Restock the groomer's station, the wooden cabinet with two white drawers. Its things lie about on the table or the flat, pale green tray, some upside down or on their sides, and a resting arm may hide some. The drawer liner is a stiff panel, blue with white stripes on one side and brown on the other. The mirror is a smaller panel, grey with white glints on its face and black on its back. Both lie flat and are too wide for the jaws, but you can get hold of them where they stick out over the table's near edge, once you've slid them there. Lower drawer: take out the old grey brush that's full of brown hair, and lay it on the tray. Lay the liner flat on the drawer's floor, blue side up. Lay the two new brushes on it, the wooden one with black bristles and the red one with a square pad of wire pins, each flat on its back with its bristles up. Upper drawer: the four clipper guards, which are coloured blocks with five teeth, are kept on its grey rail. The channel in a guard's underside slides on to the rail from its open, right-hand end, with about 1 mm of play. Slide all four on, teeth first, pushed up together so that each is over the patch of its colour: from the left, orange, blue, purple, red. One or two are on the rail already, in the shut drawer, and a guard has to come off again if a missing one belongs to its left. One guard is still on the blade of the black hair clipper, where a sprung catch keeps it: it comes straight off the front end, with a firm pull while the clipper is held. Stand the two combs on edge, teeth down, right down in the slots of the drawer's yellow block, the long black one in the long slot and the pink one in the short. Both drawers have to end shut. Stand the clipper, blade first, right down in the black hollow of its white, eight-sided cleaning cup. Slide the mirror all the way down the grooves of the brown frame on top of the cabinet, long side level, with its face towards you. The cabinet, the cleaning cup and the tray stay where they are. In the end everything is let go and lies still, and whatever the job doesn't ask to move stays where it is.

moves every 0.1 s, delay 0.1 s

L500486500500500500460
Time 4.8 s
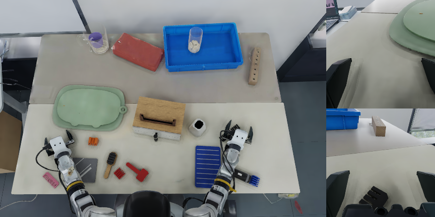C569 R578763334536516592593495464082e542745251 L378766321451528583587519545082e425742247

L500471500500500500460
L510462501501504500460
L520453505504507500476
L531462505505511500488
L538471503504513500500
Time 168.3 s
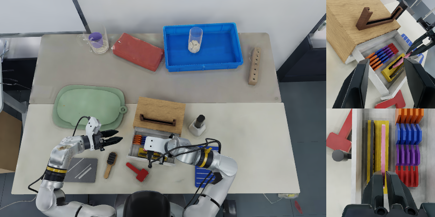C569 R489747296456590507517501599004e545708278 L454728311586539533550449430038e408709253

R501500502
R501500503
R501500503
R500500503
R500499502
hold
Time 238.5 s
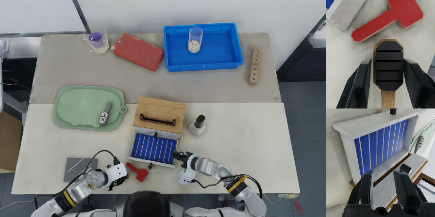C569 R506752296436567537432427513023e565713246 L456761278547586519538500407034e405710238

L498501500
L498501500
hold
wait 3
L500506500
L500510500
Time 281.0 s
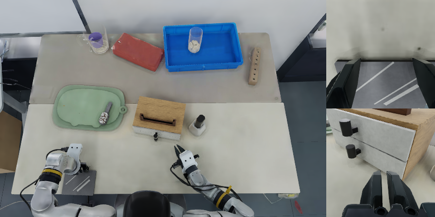C569 R506759307452524584587500549006e561729240 L408769285499600500600501495059e406703249

L500501489
L499501489
L499501489
L500502489
L500501490
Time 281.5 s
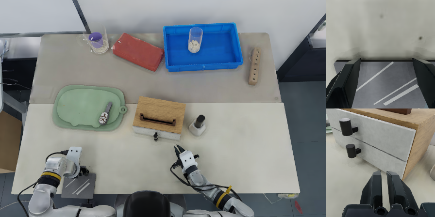C569 R506759306452525584587500549006e561729240 L408769282499600501600501495059e406701247

L500501493
L500501495
L499501497
L499501496
L499501496
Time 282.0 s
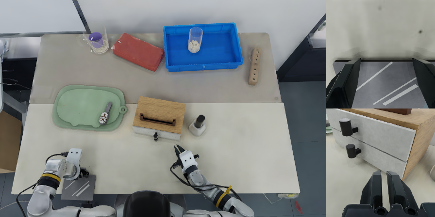C569 R506759307452524584587500549006e561729240 L409769281500600500600500495059e406700246

L499501497
L499501498
L499501498
L499501498
L499501498
hold
L499489502500499500466
L499477505500498499466
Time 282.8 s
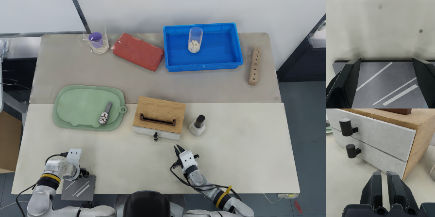C569 R506759307452524584587500549006e561729240 L408769280500600500600500496053e406699246

L497474509504492497479
L495477511507487495500
L489482505508483493500
L486483503509482492500
L480485492506485490500
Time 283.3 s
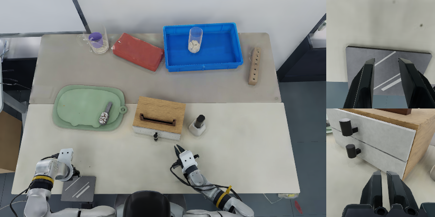C569 R506759307452524584587500549006e561729240 L405762278506600501599494511026e406694244

L479486486504488489500
L480490485501492491500
L478496477499493490500
L479499470498493489500
L481500472498494491500
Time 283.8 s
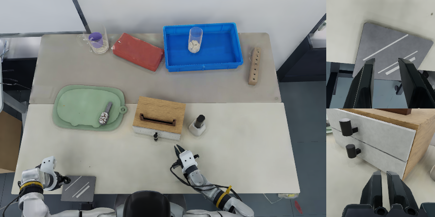C569 R506759307452524584587500549006e561729240 L398759270524597504593476528026e408689241

L483501475501492492500
L485503473502488490500
L489506473505485489500
L492505479509483489500
L496504484511483491500
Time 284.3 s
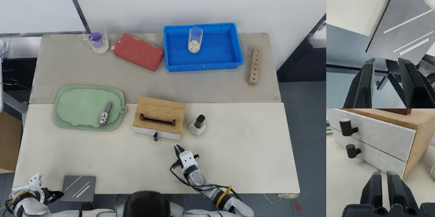C569 R506759307452524584587500549006e561729240 L393761257540591510581460542026e407691240

L495505487511484490500
L495503492507490494500
L496500494504494501500
L498498497507492502500
L502500499513488498500e500502467
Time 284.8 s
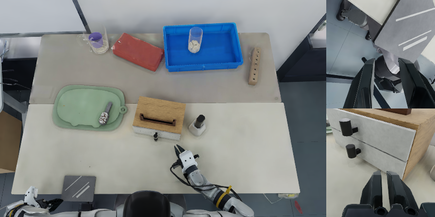C569 R506759307452524584587500549006e561729240 L393764250548584525566447553026e406695237

L504498515522486497500e500505463
L504496525526487497500
L504500515521488496500
L505504500516487495500
L507504498515486494500
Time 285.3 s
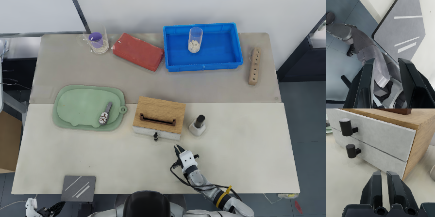C569 R506759307452524584587500549006e561729240 L396765250545571554550430551026e406699223

L507504497515486494500e510520468
L508504498516486493500e513523468
L508505497515487494500
L507504497514488495500
L508504496514487495500
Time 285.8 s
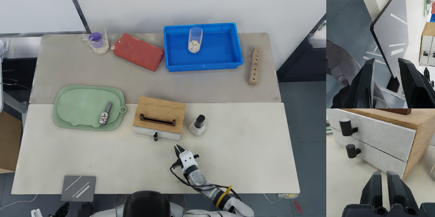C569 R506759307452524584587500549006e561729240 L400767249536550579530414541026e411708211

L509504497515488494500
L510505495514487494500e522527482
L510504496515487494500e524528483
L510503496514488495500
L508502498513490495500
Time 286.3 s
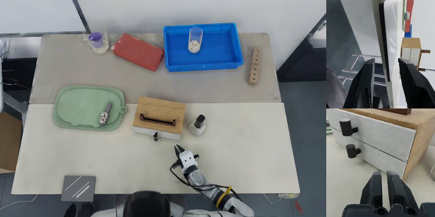C569 R506759307452524584587500549006e561729240 L405770249522525594513404523026e420719204

L508502497512491496500
L507502496510492496500e518517496
L509503495508492496500e519516496
L507502496508492497500
L507501497509493497500
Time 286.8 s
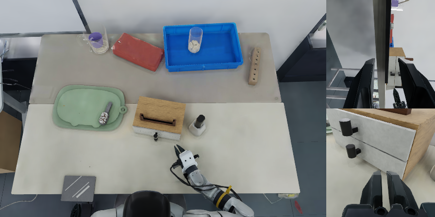C569 R506759307452524584587500549006e561729240 L408771249509507599503400507026e427727202

L505501497507495498500
L504501497503498499500
L503501497
L503501497
L503501497
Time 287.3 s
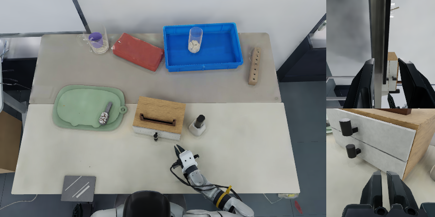C569 R506759307452524584587500549006e561729240 L409771249503499600501400499026e429730203

L503501498
L502501498
L502501498
L501500498
hold
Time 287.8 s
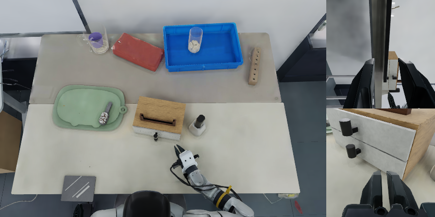C569 R506759307452524584587500549006e561729240 L410771248503499600500400499026e430730203

hold
hold
hold
L500500506
L500500511
L500500514
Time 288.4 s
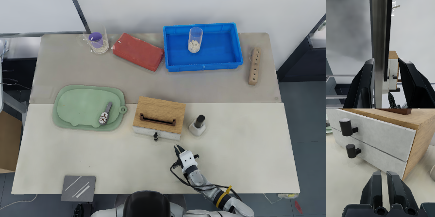C569 R506759307452525584587500549006e561729240 L410771249504500600500400500026e430730202

L498498510
L498498509
L498498510
L497498511e506506501
L497497512e506506502
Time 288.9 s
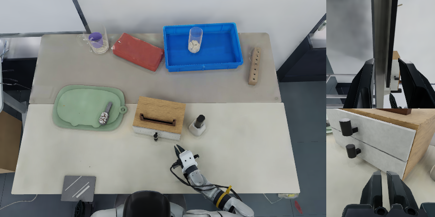C569 R506759307452525584587500549006e561729240 L411772252504501600500400500026e430731203

L498499511
L498498508
L499498505
L499498503
L499499502
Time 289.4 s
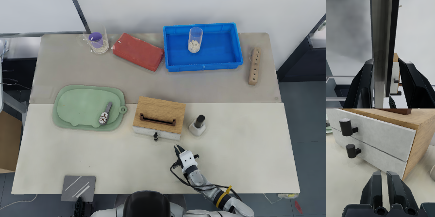C569 R506759307452525584587500549006e561729240 L411772255504500600500400500026e431732203

L499499502
L499499502
L499499502
hold
hold
hold
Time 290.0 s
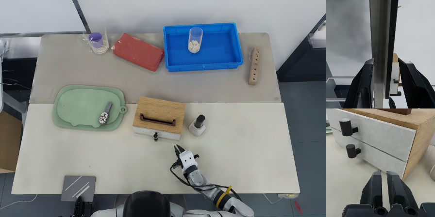C569 R506759307452525584587500549006e561729240 L410771256503500600501400500026e432732203

hold
R494487497499497504516 L500500500500500500474
R489473494498494508516 L500500500500500500474
R485462492498491511509 L500500500500500500488
R483459492498490513500 L500498500
R482458492497490514500 L500496500
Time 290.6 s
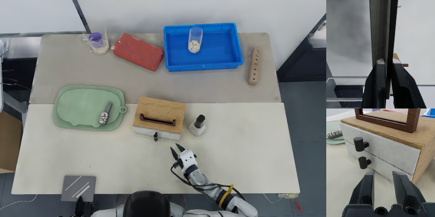C569 R503750305444522580583508555021e563725241 L410771256504500600501400500005e432732203

R485464493498491512500 L500495500
R485463493497490513500 L501485500501500501496
R484462493497488516500 L502473501
R483459493497487518500 L514461509507504503496
R484462493496487519500 L525455519512508504496e519495488
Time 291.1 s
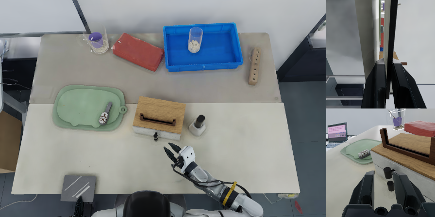C569 R496734301429512569569527567021e565718243 L412766256505500600502400500005e433729200

R488469494497489516500 L530459523514509505496e519502494
R491475495497491514500 L529465521512510506496
R492479496498492512500 L527469519511510507496
R495485497499495508500 L519479512508506505496
R495486497499495508500 L519480513508506504496
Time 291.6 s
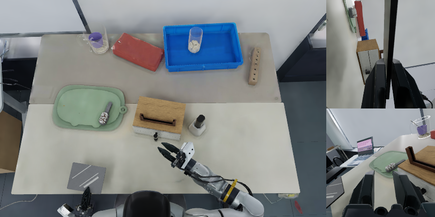C569 R490722298418498557551543575021e565717245 L423751265518483597507402482005e439729197

R495485497499494509500 L522478517509507503496
R494481496499492512500 L527473522511508503496
R497487498499495508500 L520480516508506502496
R497487499498495508500 L520480516509506502496
R496485498498494510500 L522478519511507501496e503514511
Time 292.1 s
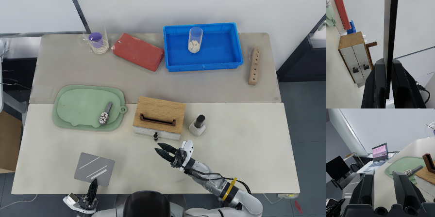C569 R488716296414488549537551578021e564718246 L431743272528474592510405470005e440731198

R495482497498493512500e496511504 L526473522514508502496e503518515
R495481497498492513500 L528474522514509501496
R494478497499492513500 L528474521515510501496
R496482498499493511500 L525478518513509499496
R498489499499496506500 L527479516514508498496
